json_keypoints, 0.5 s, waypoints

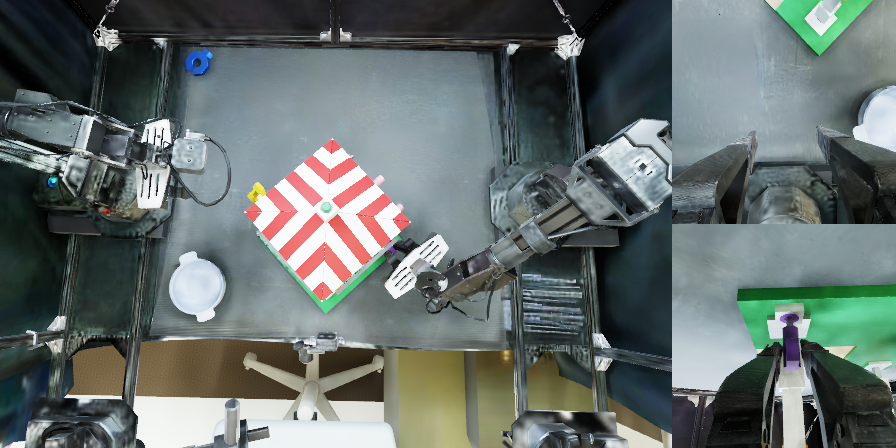R -112 -137 56, 37 35 -86, -68 73 0, 12. L -10 257 216, 0 -34 -94, -100 0 0, 47. Camera -218 -22 935, 18 1 -98, 3 -100 0
{"right": {"points": [-156.7, -179.7, 159.5, -100.9, -149.4, 56.4, -123.0, -125.6, 56.5]}, "left": {"points": [-10.5, 297.5, 328.8, -43.6, 256.9, 215.8, 23.3, 257.1, 215.9]}}

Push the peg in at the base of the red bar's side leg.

{"right": {"points": [-156.9, -179.4, 146.8, -105.1, -145.8, 43.4, -118.7, -131.1, 43.3]}, "left": {"points": [-9.4, 297.4, 329.1, -43.5, 257.0, 216.1, 24.4, 256.9, 216.0]}}
